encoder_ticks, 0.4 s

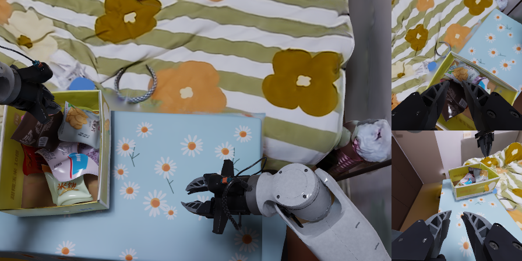R joints -81 -45 61 -127 22 45 51, 277 14 238, 3 81 -59, 98 -12 -12, 26. L joints 44 -29 -54 -85 7 51 -82, 475 347 241, 23 -21 -95, -78 -63 -4, 26. Camera 144 -7 1037, 34 2 -94, 7 -100 0
1130,1532,2745,600,2303,2556,2625,26,2550,1719,1429,1076,2129,2623,1109,26

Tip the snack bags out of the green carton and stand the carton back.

1218,1291,2543,704,2186,2613,2516,26,2243,1579,1802,1281,2222,2570,1029,26
